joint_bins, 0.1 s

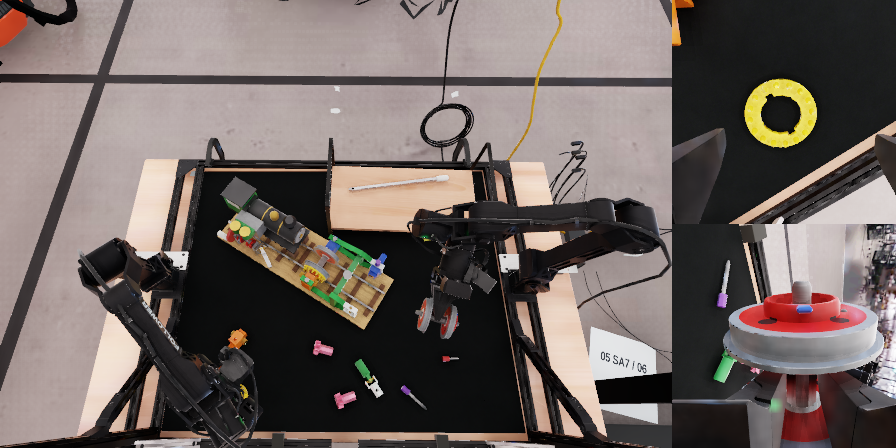R joints -7 75 50 -48 -61 -162, -120 -198 204, -85 25 -46, -45 10 89, 16. L joints -52 107 78 -59 -2 -105, -271 241 88, 0 -6 -100, -60 -80 5, 79. Camera -297 6 1043, 41 1 -91, 1 -100 -1

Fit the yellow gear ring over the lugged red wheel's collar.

128 128 128 128 128 128 0 127 129 128 128 129 127 255
